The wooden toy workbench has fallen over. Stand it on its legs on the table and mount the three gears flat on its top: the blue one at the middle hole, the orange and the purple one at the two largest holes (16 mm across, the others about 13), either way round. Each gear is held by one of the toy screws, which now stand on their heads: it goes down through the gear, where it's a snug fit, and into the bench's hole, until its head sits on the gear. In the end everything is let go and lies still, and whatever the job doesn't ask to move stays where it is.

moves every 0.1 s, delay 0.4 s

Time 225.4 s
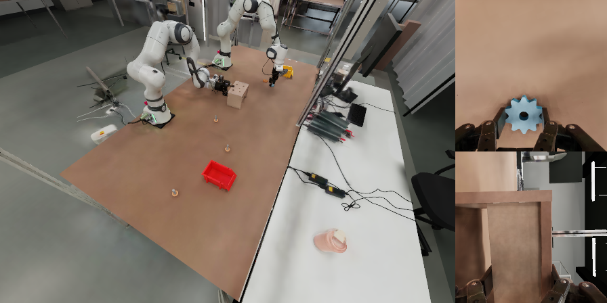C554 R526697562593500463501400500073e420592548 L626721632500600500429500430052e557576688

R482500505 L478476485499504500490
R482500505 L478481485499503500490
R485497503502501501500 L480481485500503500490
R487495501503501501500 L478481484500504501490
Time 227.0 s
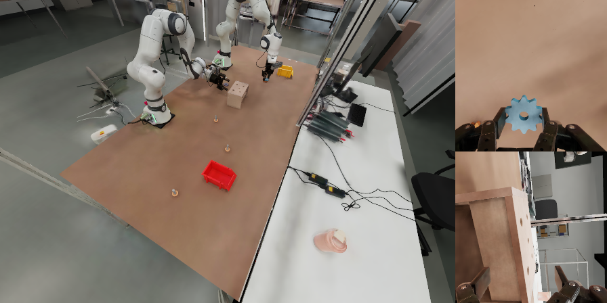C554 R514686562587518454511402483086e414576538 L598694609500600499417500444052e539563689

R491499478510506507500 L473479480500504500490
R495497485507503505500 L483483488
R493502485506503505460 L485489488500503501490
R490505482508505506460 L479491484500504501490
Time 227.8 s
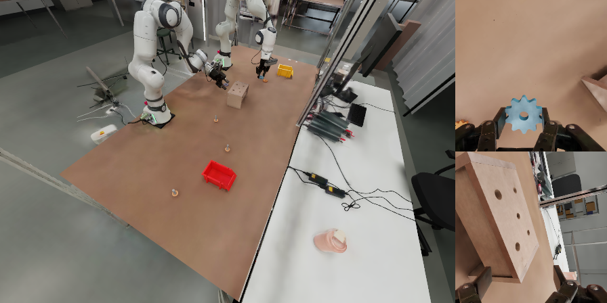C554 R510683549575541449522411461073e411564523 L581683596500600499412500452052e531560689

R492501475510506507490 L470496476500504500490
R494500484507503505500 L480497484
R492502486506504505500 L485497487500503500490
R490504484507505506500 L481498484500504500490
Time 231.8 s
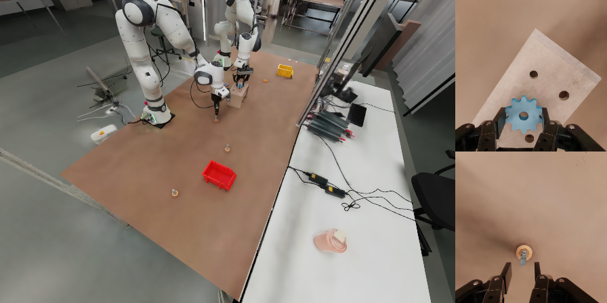C554 R489700487500600499508499400034e404553488 L535684559500600500403500475052e526570669

R498519502 L499505496
R499523502 L499508498
R500522502 L500509499
R500519501 L500510498
R501513500 L500508499
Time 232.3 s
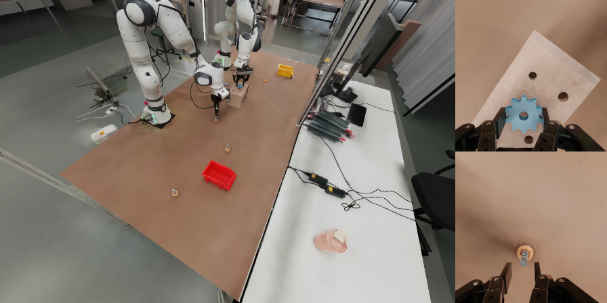C554 R488703487499600500507500400034e406554490 L534685558500600500403500475052e526571668

R501510500 L500505499
R502505500500501500465
R501502500500501500465
R501500500500501500468 L500501499499501499514
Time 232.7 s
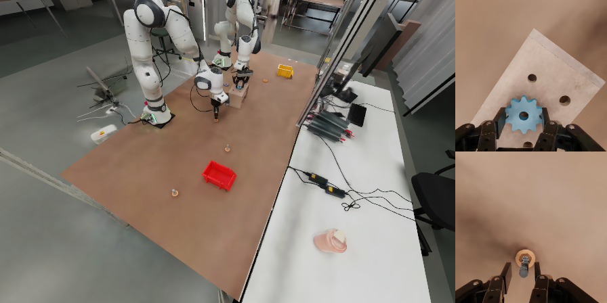C554 R488711488499600500508500400034e412556494 L534688558499600500403499475052e527572667

R500501500500501500478 L500501499499501499511
R500501500500500500488 L500498500500500500511
R500501500500500500490 L501494500500500500505
R500501500500500500490 L500489500
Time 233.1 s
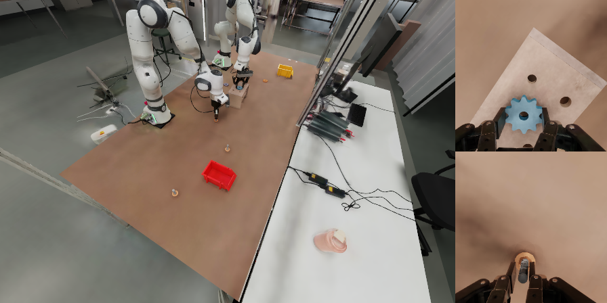C554 R488712488499600500507500400012e414557496 L534688558500600500403500476052e527572667

R500501500500500500490 L499489501
L498491501
L499493500
L499494500
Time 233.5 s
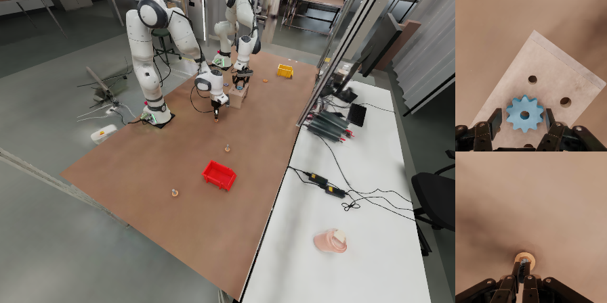C554 R488712488499600500507500400009e414557496 L535686558501600499403500476063e526571667

L499493500
L499493500
L499494500
L500497501
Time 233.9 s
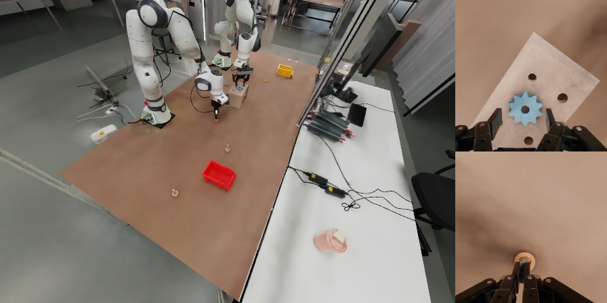C554 R488712488499600500507500400009e414557495 L534683558501600499403500476063e526570669

hold
hold
hold
hold
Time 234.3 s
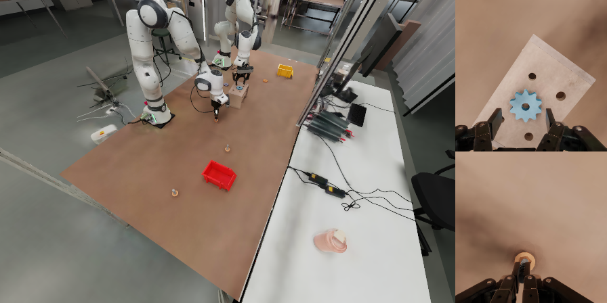C554 R488712488499600500507500400009e414557495 L534681558501600499403500476063e525570669

hold
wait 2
R500497500 L498495497498500501481
R500493500 L497490494496500503481
R500483501 L495479488490500505484
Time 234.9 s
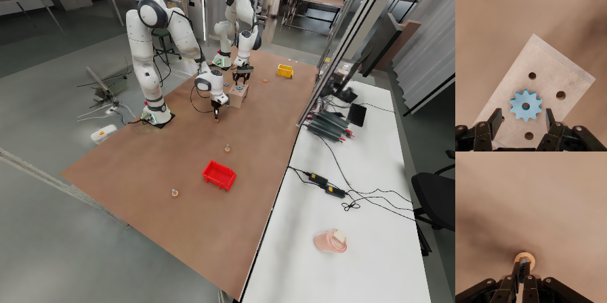C554 R488712488499600500507500400009e414557495 L534681558500600499403500476063e526569670

R500475501501501501490 L493472485486500507494
R500475502504503504490 L491468485485500507500
R501479502506504506490 L490470485486500507500
R503486502505503505490 L493479488489500505500
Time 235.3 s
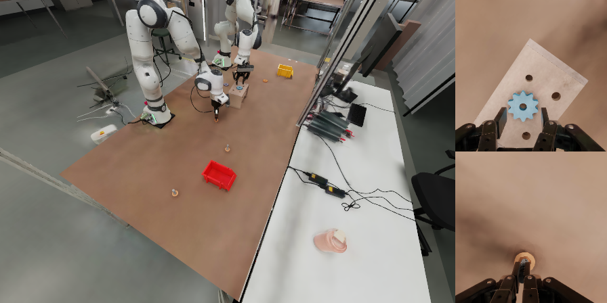C554 R489710488500600500507500400009e413556494 L533676555496600493403495476043e525567672

R503487504507504507490 L494479488489500505500
R502487506510505509490 L493474485487500507500
R505488504509504508490 L493476488489500506500
R505489503508504508490 L494479490490501505500
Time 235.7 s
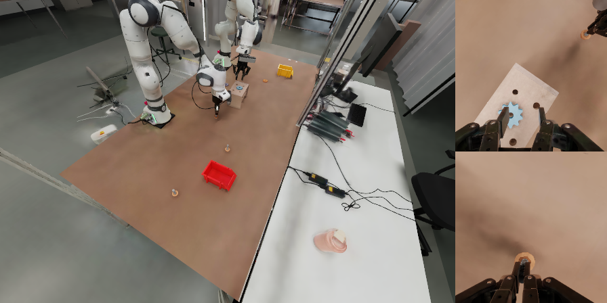C554 R489701489494600507502507400009e408554491 L530664549487595473404481478044e525563679

R502489506509506509490 L492474485487500506500
R505487505509505507490 L493476487489500506500
R505487503509504508490 L494478490489500505500
R503488505510505509490 L492473484487500506500
